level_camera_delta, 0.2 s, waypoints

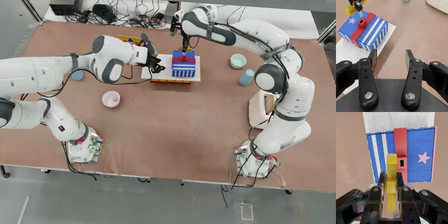R 115 874 795, -3 100 -3, 12 4 99, 16. L -24 784 606, 64 71 30, 43 -1 -90, 45. Camera 1190, 2 92 40, 100 -2 0

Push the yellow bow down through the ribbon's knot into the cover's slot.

R504527518502492493485 L496499499501499501499
